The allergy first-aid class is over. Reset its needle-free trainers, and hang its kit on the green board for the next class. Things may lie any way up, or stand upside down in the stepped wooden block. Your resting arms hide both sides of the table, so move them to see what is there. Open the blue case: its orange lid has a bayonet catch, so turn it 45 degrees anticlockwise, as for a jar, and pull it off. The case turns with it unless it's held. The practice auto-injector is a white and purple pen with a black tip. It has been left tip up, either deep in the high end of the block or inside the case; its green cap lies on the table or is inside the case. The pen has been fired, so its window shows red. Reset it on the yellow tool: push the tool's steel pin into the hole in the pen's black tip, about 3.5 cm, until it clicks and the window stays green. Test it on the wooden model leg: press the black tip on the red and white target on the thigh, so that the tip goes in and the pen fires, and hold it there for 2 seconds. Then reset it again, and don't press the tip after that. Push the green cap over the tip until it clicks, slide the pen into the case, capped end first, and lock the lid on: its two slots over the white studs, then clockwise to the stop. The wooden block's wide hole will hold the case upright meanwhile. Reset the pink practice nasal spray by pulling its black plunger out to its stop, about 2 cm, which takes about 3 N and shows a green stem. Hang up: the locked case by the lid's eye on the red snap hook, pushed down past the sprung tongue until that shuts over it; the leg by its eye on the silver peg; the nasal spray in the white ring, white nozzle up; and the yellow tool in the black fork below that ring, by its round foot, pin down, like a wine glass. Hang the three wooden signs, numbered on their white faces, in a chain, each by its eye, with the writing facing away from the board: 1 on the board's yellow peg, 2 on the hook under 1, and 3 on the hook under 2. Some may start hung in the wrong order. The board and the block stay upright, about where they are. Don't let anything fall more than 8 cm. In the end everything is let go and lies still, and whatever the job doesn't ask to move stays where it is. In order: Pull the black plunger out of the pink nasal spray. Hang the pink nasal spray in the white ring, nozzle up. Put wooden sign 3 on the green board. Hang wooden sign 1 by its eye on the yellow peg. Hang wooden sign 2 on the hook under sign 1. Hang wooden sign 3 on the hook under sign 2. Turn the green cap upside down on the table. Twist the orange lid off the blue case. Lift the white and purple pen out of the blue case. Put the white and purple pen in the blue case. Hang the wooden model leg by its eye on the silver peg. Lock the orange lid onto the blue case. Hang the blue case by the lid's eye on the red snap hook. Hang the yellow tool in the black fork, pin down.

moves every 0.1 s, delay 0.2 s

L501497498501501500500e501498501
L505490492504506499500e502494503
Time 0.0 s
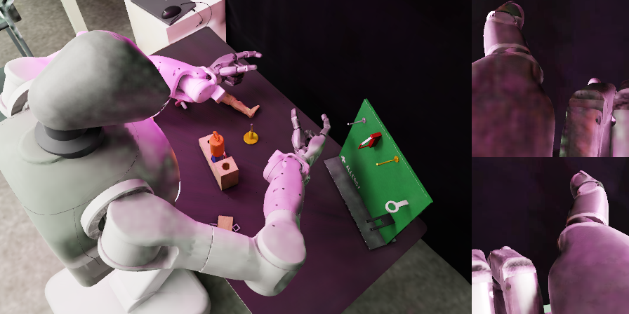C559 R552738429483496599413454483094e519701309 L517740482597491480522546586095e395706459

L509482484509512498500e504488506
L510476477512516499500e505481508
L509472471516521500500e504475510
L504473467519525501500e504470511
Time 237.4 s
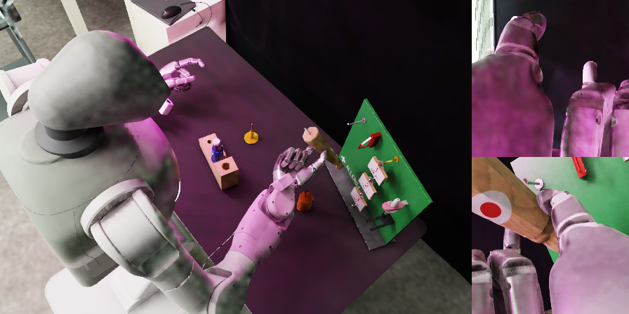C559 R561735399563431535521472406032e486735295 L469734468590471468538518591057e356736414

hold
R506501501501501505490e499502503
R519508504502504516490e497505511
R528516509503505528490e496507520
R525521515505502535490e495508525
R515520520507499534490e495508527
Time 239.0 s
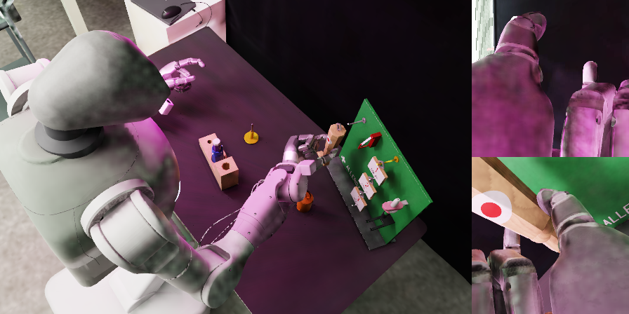C559 R572746409593483531532500405032e483739310 L470734467590471467539517590057e357736415

L539517456513527506500e525494538
L533524454515531509500e527489544
L521531462517531513500e527483544
L508536476517527515500e524480541
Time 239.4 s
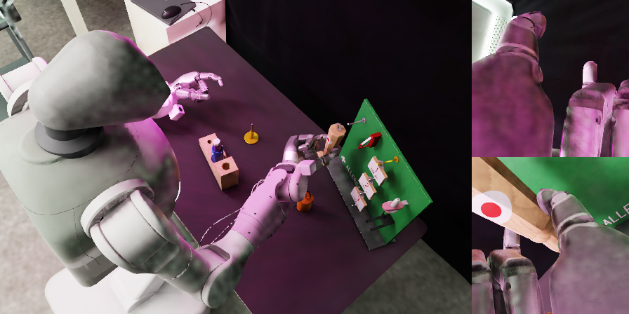C559 R572746409593483531532500405032e483739310 L484741451574486435567510574057e364734427

L497534491515522515500e520479535
L492527502512516513500e514481526
L493516505507509508500e508488515
L497505503502503502500e503496505
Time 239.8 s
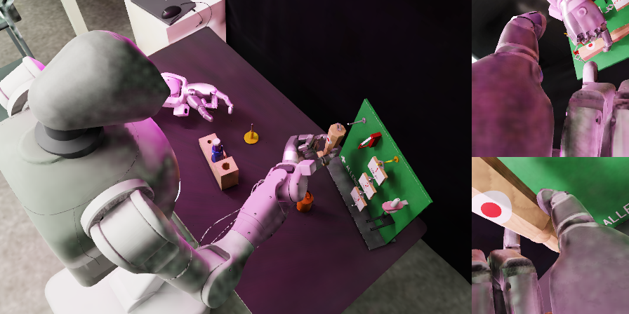C559 R572746409593483531532500405032e483739310 L486756442544517412588514546057e373726443

hold
hold
hold
hold
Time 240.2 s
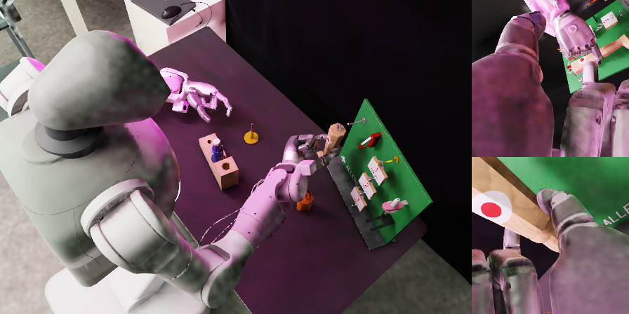C559 R572746409593483531532500405032e483739310 L485759443538522410589516542057e376723446

L502500493504503500500e503498503
L505502479513511500500e510493509
L506505467523520499500e517487515
L503508464529525498500e521482518
L498511471530525498500e519479518
L494511482526521498500e515481515
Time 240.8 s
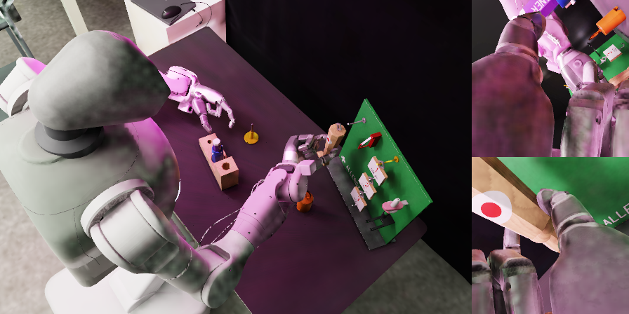C559 R572746409593483531532500405032e483739310 L486761429514550415598505519057e381719451

L495507492516513499500e509487509
L498503498506504500500e503495504
hold
hold
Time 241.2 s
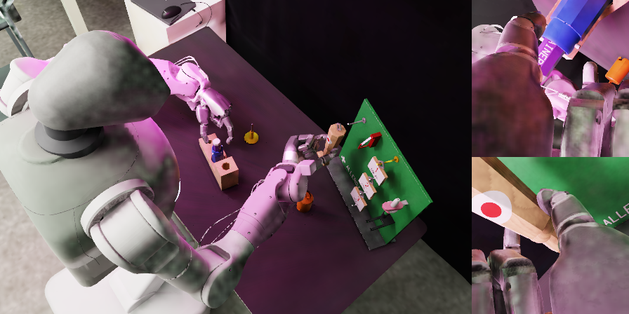C559 R572746409593483531532500405032e483739310 L485765424499570429600501499057e386713456

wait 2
R504498501
R509496502
R509495501
R507498502
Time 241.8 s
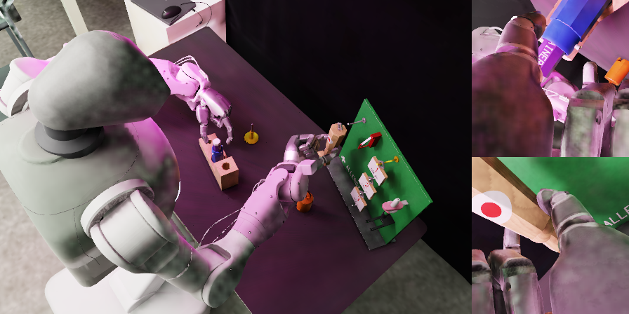C559 R573745409593483531532500405032e484739310 L485765424499570429600501499057e386713456

R508500502
R507499503
R504499502
R504500502
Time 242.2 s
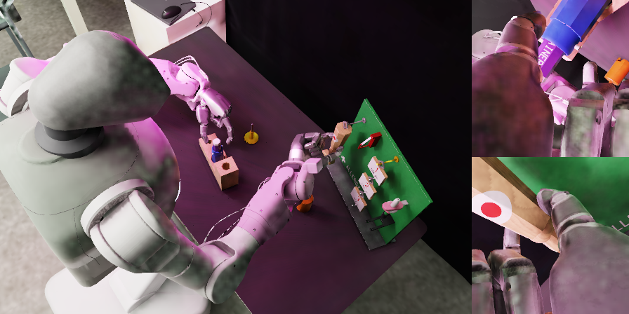C559 R577745410594483531532500405032e486738312 L484765424499571429600501499057e386713456

R505501502
R504501502
R504501502
R502500501
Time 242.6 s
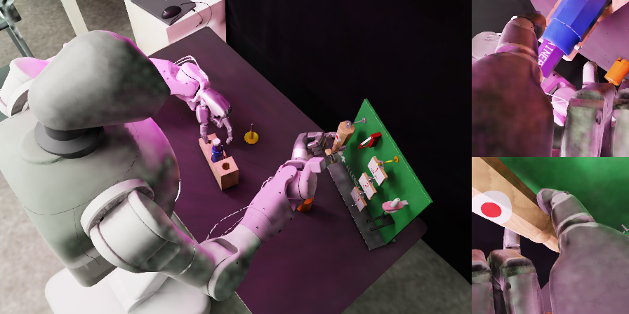C559 R579745411594483531532500405032e487737314 L484765424499571429600501499057e386713456

R502500501
R503500502
R503499502
R503500501
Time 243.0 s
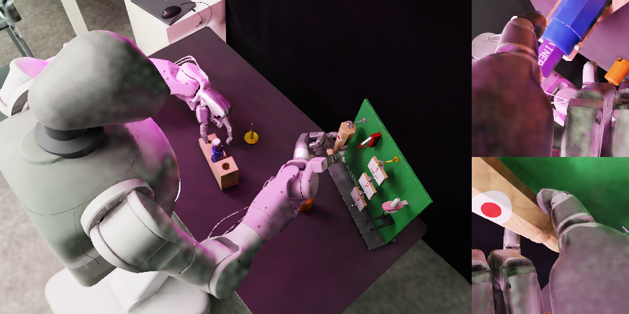C559 R580746411594483531532500405032e488736315 L484765424499571429600501499057e386713456

R503500501
R503500502
R503500502
R502499501
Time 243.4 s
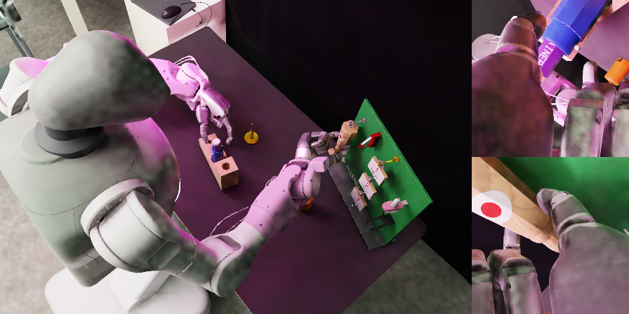C559 R581746412594483531532500405032e489736315 L484765424499571429600501499057e386713456

R501500501
R501502501
R501503501
R502502500
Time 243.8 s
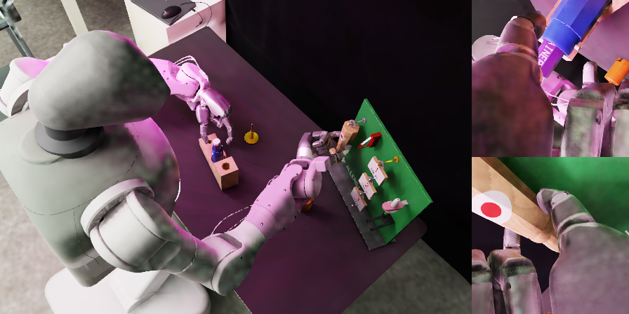C559 R582746412593483531532500405032e489736316 L484765424499571429600501499057e386713456

R501502500
hold
hold
hold
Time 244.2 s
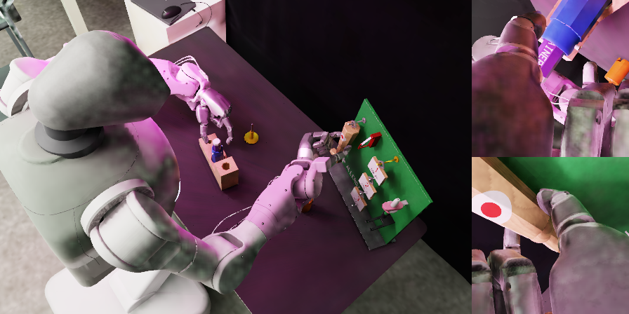C559 R583747412593483531532500405032e490735317 L484765424499571429600501499057e386713456

hold
R499500501500499500532
R499500501500499500532
R500500500500500500525
R501500499500500500505
R500500500
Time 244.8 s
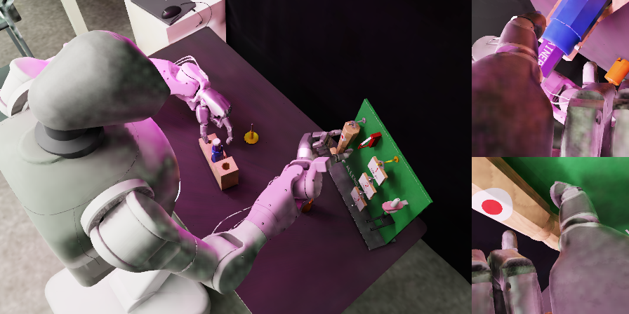C559 R582747413593483532532500405058e490735317 L484765424499571429600501499057e386713456

hold
hold
hold
hold
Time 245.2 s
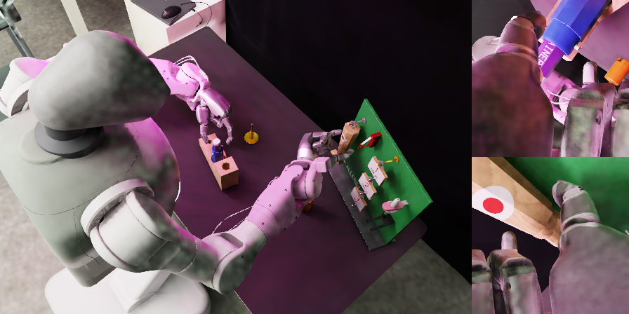C559 R583747412593483532532500405060e489736316 L484765424499571429600501499057e386713456

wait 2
R492499498e495503495
R475498492e483509483
R464498486e476512474
R470498488e480508479
R488500494e492503491
R499501498
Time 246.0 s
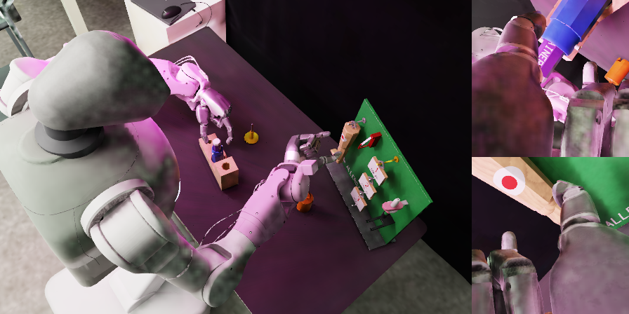C559 R571745409593483532533500406060e483739310 L484765424499571429600501499057e386713456

hold
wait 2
R498501494500501499500e499500494
R493506479499502498500e497498476
R484511463497502497500e496492456
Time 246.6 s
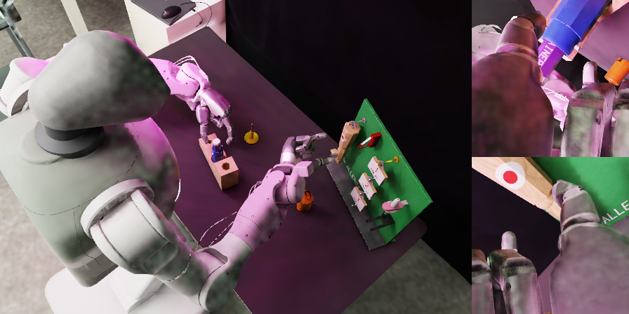C559 R570746408593483532532500405060e481739306 L484765424499571429600501499057e386713456

R473514454496500496500e495485442
R462515453496498497500e495476438
R455515457495497499500e497469442
R455513465495496501500e500467451
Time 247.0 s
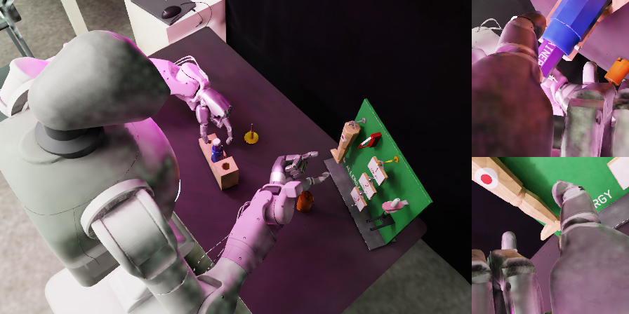C559 R560750391593479531531495405060e480734288 L484765424499571429600501499057e386713456

R461510474497497502500e502470465
R476506485498498502500e502481480
R491502494e501492493
hold
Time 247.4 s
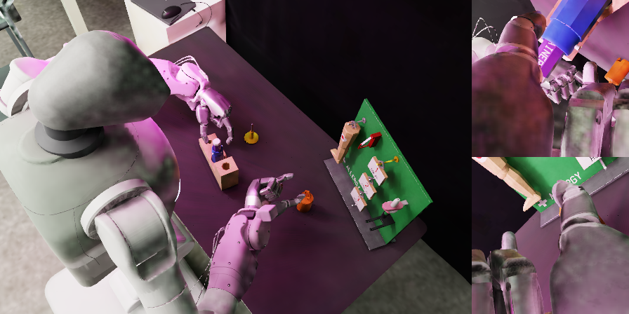C559 R543755378591483537535491407060e480722269 L484765424499571429600501499057e386713456

hold
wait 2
R503515498498499506500e501501501
R508546492496497520500e502501502
R508560487497496529500e503501503
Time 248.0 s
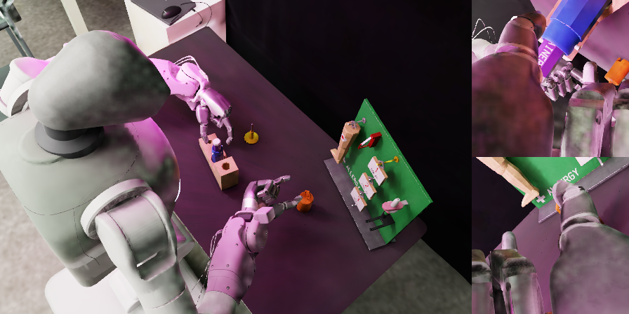C559 R542756377592486538537490407060e480721268 L484765424499571429600501499057e386713456

R504542489499497523500e502501502
R501515496500498509500e501500501
hold
hold
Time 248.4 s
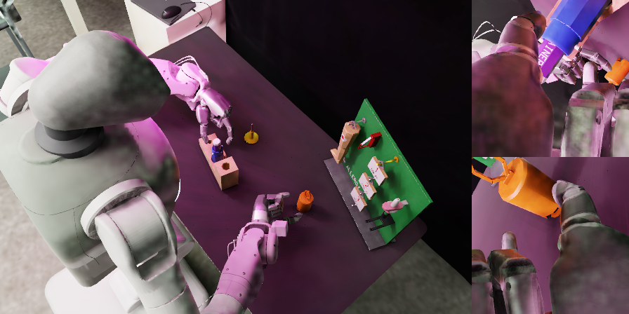C559 R544775373589517542542500409060e481721269 L484765424499571429600501499057e386713456

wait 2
R505500502 L500504496
R511501504 L500509492501500499500
R512501505 L500511491
R507500503 L500506495
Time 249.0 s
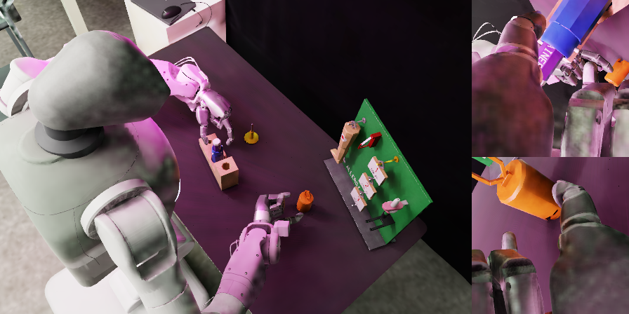C559 R546776373589517542543500410060e482721269 L484766423499571429600501500057e386713455

R507501503500501500500 L500506495501500500495
R510502504 L501509493501500500495e504498501
R511501505 L500511491e505498501
R507500503 L501505496
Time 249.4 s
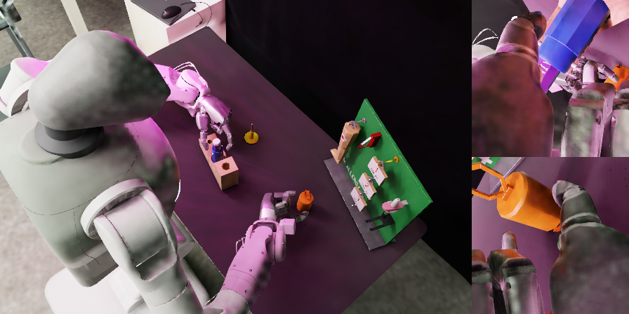C559 R550776375589517542542501409060e483723272 L484770420499572430600501499056e386714454

R504500502 L501503497
R505501502 L501504496
R505501502 L500504496
R504501501 L500503498
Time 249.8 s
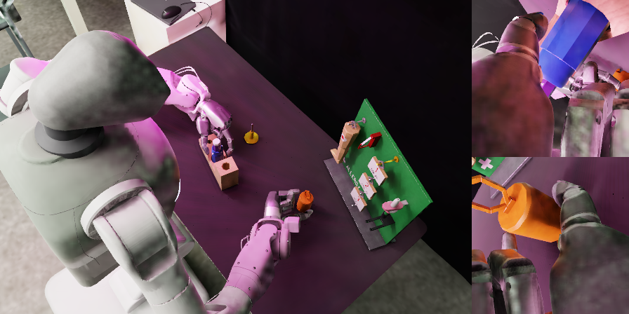C559 R553776376589517542542501409060e484724274 L485773418499572430600500499055e388714454

R501501501500500500460 L500502499501500500460
R500500501500500500460 L500501499500500500460
R500500500500500500460 L500500500500500500468
R500500500500500500460 L500500500500500500468
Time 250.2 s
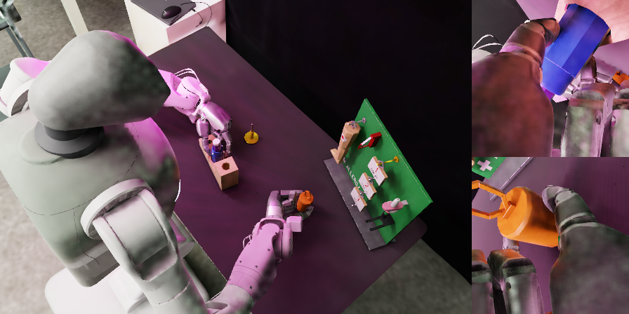C559 R554776377589517542542500409042e484725275 L485774417499572431600500499035e388715454

R500500500500500500460 L500500500500500500468
R500497500 L500497500
R500494500 L500494500
R500494499 L500489500e499491507
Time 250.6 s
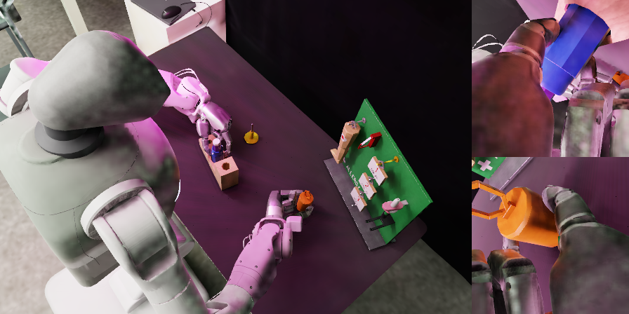C559 R554776377589517542542501409042e484724275 L485774417499572431600501499035e388714454

R500494499 L500486501e499489508
R501494500 L501485501
R501494500 L501486500
R500494499 L501488501
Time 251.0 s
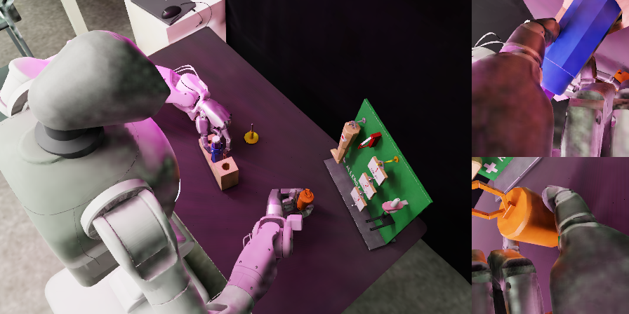C559 R554773377589517542542501409042e485723274 L484769417499572431600501499035e387712456

R500495499 L500488501
R500495500 L500487500
R500495500 L501487501
R501496499 L501489501
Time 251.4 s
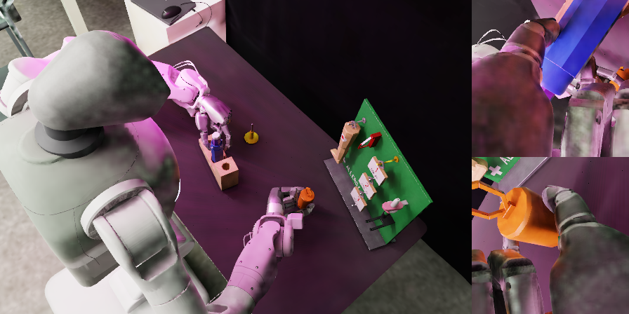C559 R554771377589517542542501409042e485722273 L485764417499572431600501499035e386710458

R501496499 L500490500
R500496500 L500490500
R500497500 L501493501
R500498499 L501494501e501493504
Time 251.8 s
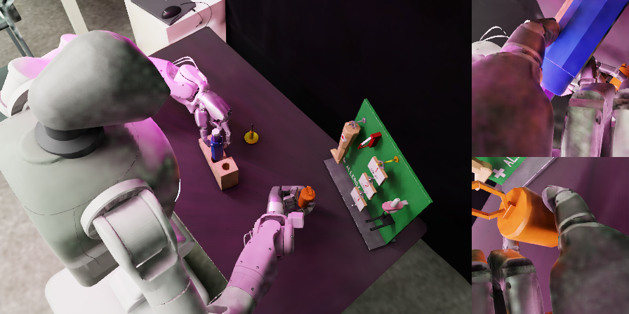C559 R554769377589517542542501409042e485722272 L485759417499572431600501499035e385708459

R500498499 L500493500e500492504
R500498500 L500492501
R501498500 L500494500
R501498500 L501495500
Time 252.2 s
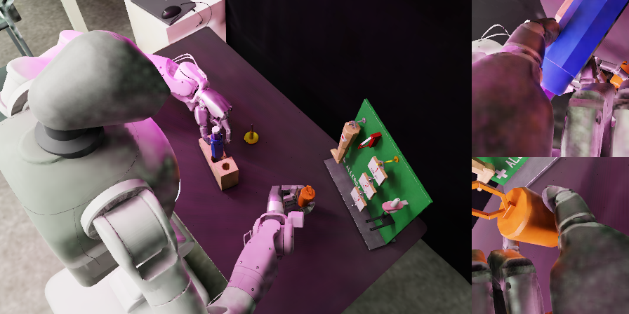C559 R554768377589517542542501409042e485721272 L485757417499572431600501499035e384706460

R500498500 L501495500
R500498500 L500495500
R500498499 L500495500
L501495501
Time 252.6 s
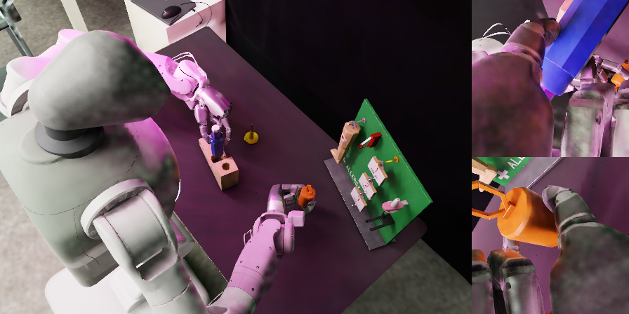C559 R554767377589517542542501409042e485721272 L485755417499572431600501499035e384705460

R501499500 L501496501
R501498500 L500496500
R500498500 L500495500
R500499500 L500495500
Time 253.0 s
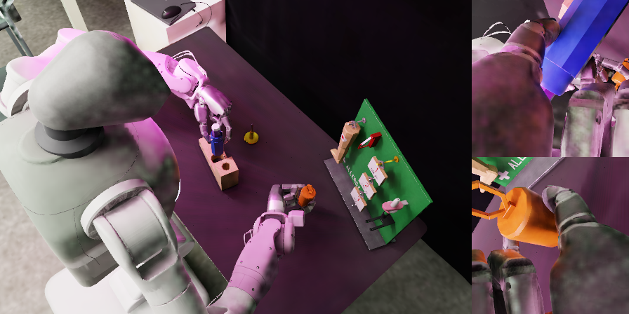C559 R555766377589517542542501409042e486721271 L485753418499572431600501499035e384705461

R500499499 L500496500
R500498499 L501496500
L501496500
R500499500 L500496500
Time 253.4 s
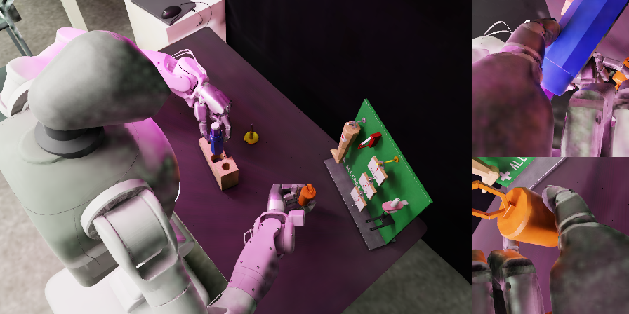C559 R554766377589517542542501409042e486720271 L485752417499572431600501499035e383704461

L500497500
hold
hold
hold
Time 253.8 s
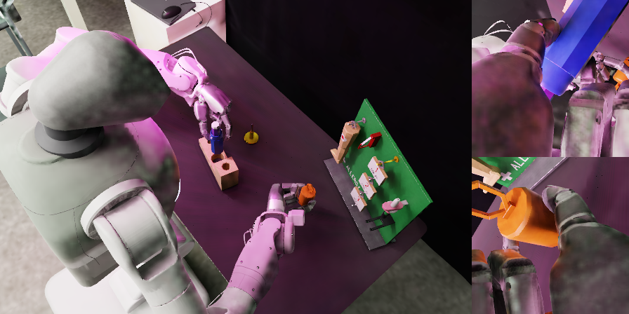C559 R554765377589517542542501409042e486720271 L485751417499572431600501499035e383704461

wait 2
R499496504499499497490e502499501
R493484516499495491490e508496502
R484470529499490484490e516491503
R474457536499485477490e521485503
R464449537500483473490e524480503
R455446534502482470490e524476502
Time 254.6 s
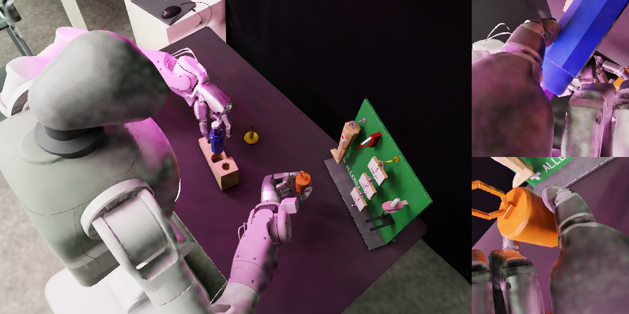C559 R547753388584497555554487417042e492716272 L485751417499572431600501499035e383704461

R447446527504480469490e522474501
R442449517505480471490e519472498
R442454507506482474490e515472497
R446461499507484477490e511474496
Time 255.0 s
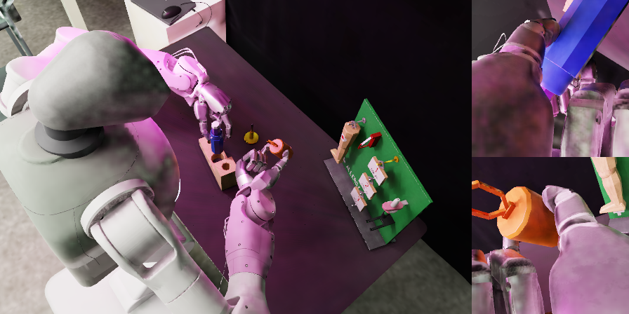C559 R527732399559464572564466431042e500707273 L485751417499572431600501499035e383704461

R453470494507487482490e507478496
R465478493506490488490e504484496
R480487495503494493490e502490497
R493496498501498497490e501496499
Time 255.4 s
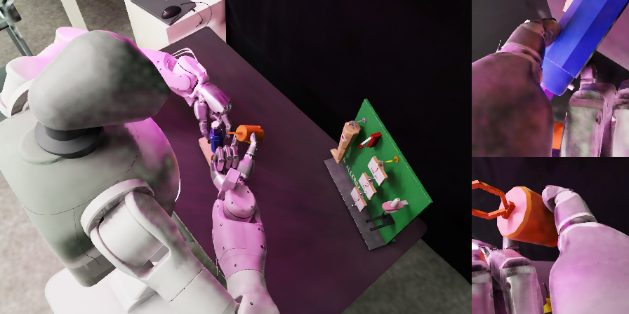C559 R505716398527443577565452441042e505697271 L485751417499572431600501499035e383704461

hold
hold
hold
hold
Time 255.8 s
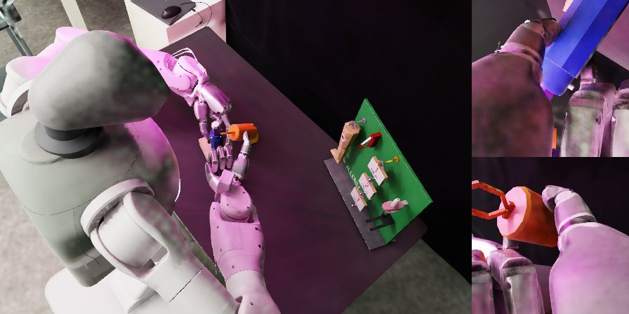C559 R501714397522440577565450443042e505694270 L485751417499572431600501499035e384704461

L504501501501500498490e502500500
L514501503504500494490e509500500
L527500504508500489490e517499500
L538497504512500484490e524497499
L546493503514501479490e529495499
L549489501516502476490e532493497
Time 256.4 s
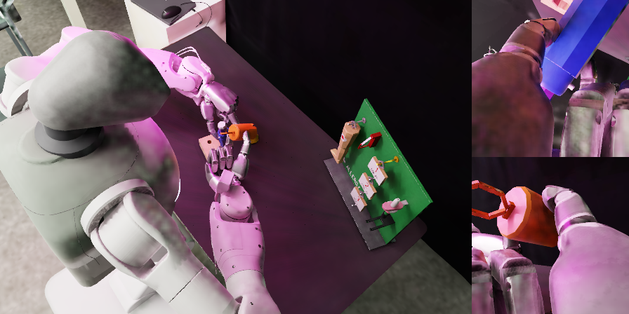C559 R501714397522440577565450443042e505695270 L493751419509578438599488499035e389703461

L549484498517504475490e534491496
L547479495516506475490e535489495
L542476492516508476490e533487494
L535476490515508478490e529487494
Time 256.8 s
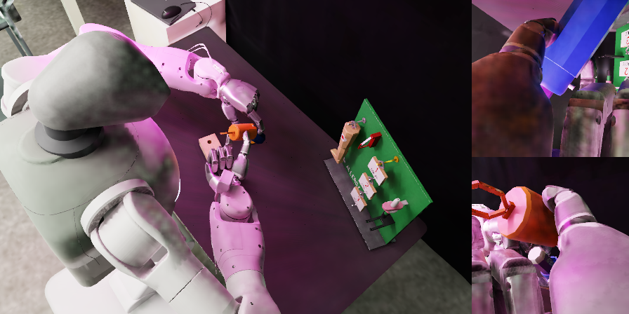C559 R501714397522440577565450443042e505695270 L515745420537582457588454488035e402700460

L527479488513508481490e524488494
L519484490509507486490e518490495
L511490494505504492490e511494497
L503496497502501497490e503498499
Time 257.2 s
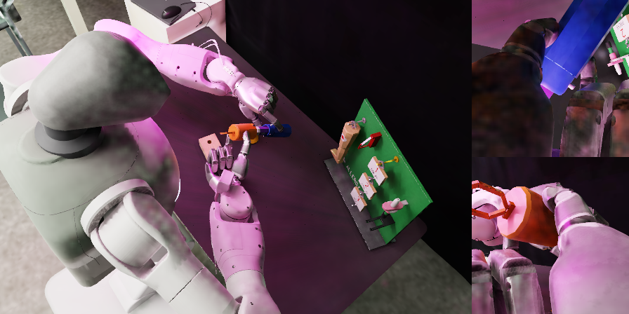C559 R501714397522440577565450443042e505695270 L529735416558575468566433465035e414695457

hold
hold
hold
hold
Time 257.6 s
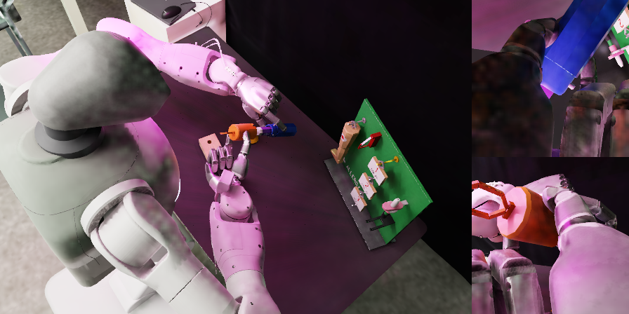C559 R501714397522440577565450443042e505695271 L530734415560574469564432464035e416694457

R504502502499501500490
R508505505
R508505505499501500490
R507504504
R507504503
R506504503
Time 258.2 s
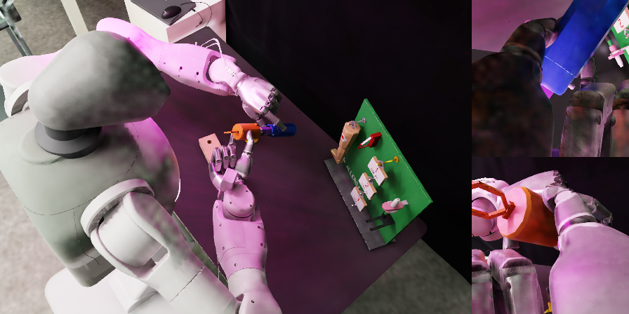C559 R505716399523441577564449442042e506696272 L530734415560574469564432464035e416694457

R505504503
R504503503
R504503503
R504503503
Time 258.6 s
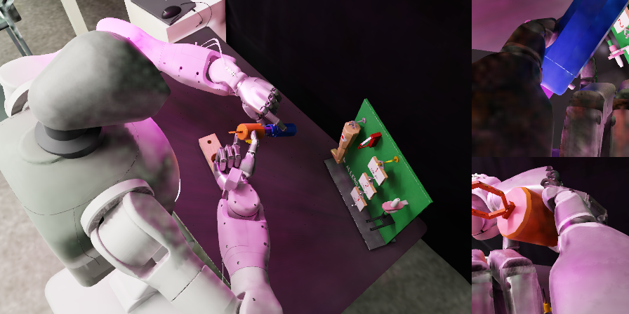C559 R507718400523441577564449442042e506697273 L530734415560574469564432464035e416694457

R504503502
R503502502
R503502502
R502502501
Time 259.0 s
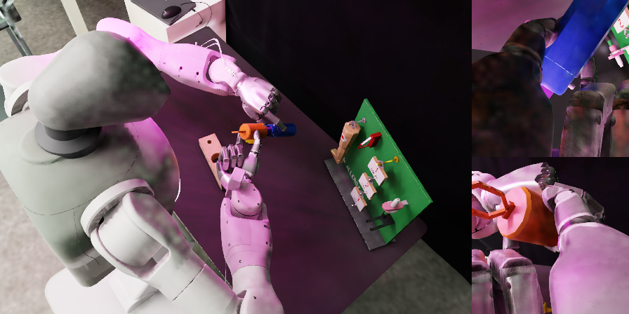C559 R509719401523441577564449442042e506699274 L530734415560574469564432464035e416694457

R502501501
R502501501
R502502501
R502502502
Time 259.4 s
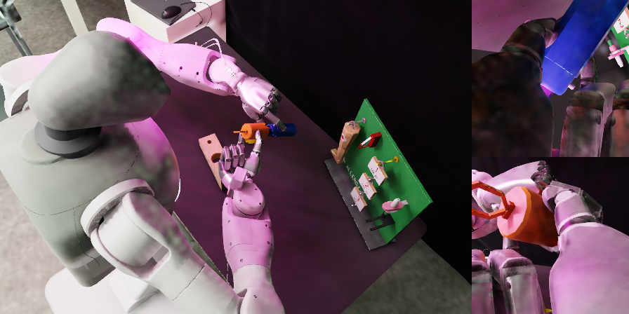C559 R510720402523441577564449442042e506699275 L530734415560574469564432464035e416694457

R502502502
R502502501
R502501501
R502501502
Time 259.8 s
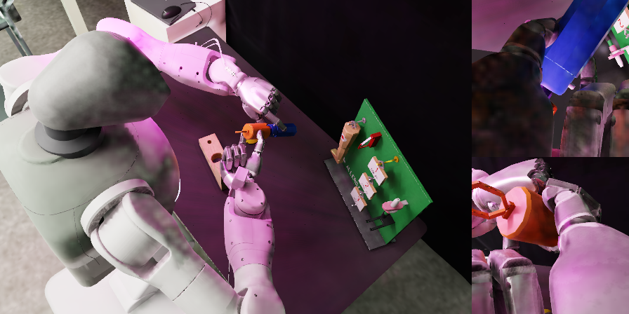C559 R511721403523441577564449442042e507700275 L530734415560574469564432464035e416694457

R502502502
R502502501
hold
hold
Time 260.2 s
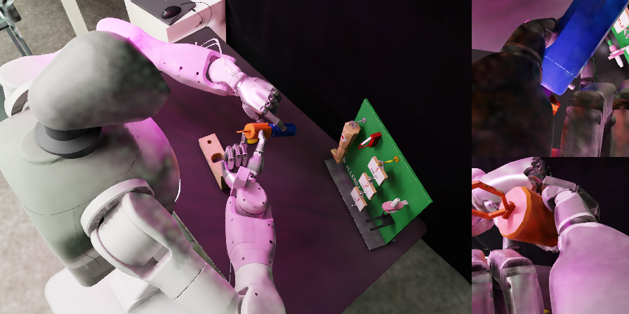C559 R512721403523441577564449442042e507700276 L530734415560574469564432464035e416694457

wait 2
R501501501
R502502501
R502502501499499500490
R502501501
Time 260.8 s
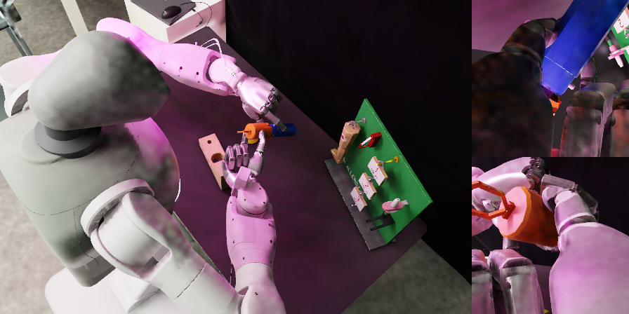C559 R512722403523441577564449442042e507701276 L530734415560574469564432464035e416694457

R502501501
R502501502
R503502502
R502502501
